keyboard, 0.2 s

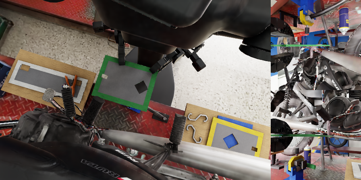R -59 694 243, 4 0 -100, 0 100 0, 5. L 75 695 202, -78 1 -62, -1 -100 0, 40. Camera 926, 0 99 17, 100 0 0

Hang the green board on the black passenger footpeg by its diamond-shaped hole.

R> x5 L> a1 r1 s1 x40
